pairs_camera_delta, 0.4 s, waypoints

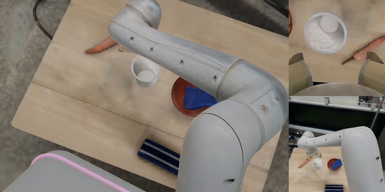R -9 -129 1235, 2 15 99, -97 -23 6, 101. Camera 1310, 0 -27 -96

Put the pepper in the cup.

position x=-35 y=-59 z=+15 rotation rx=-10.8 ry=+1.9 rz=+27.3 grip=+1
